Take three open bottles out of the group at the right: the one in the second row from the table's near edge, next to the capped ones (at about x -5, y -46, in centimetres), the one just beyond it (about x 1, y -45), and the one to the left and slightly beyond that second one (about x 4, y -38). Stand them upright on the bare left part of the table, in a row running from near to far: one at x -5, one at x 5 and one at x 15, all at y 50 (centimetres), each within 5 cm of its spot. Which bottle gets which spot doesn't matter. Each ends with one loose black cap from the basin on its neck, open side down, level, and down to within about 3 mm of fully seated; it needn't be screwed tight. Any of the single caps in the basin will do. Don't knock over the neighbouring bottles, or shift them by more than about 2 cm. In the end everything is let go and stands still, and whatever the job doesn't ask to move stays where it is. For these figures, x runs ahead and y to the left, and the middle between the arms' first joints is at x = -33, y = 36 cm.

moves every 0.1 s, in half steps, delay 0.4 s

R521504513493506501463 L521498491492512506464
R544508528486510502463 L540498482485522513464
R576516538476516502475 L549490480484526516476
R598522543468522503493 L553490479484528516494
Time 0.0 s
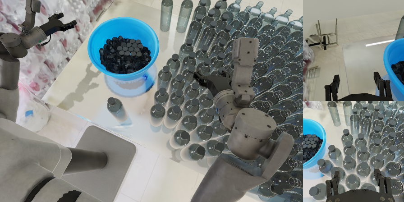C570 R543614316503558581600502494073e510610199 L402648406552527581584502446073e336673296

R614524506463524502500 L555490478486528517500
R618526470461524504500 L556492477484528518500
R594516422470518504500 L556504474485528528500e419374622
R567508387478510502500 L564508470484528531500e454364616
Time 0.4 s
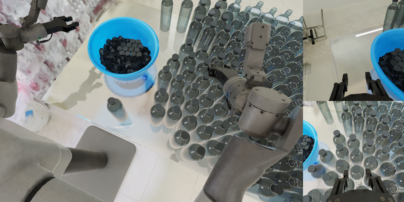C570 R550615321506565576599504488037e513598203 L409649402560538571576502435038e335670304

R547500372490506503500 L577514465484524531500e499370602
R536494371493504504500 L586516462487518529500
R534498375501506502500 L592528457489506525500
R541500377509510498500 L594540453488492520500e603482524
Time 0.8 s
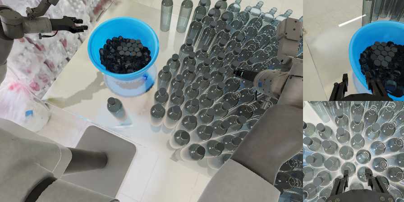C570 R573619313514583555596501473036e513578216 L424648395568555549559499419038e326653324

R538512396520512496500e478554417 L576552460487482519500
R541514411529514491500e457512411 L559556474487476519500
R554526403534520485500e443500400 L543556485484474518500e578476506
R564538392540526482500e433506394 L534554490484472518500e567460509
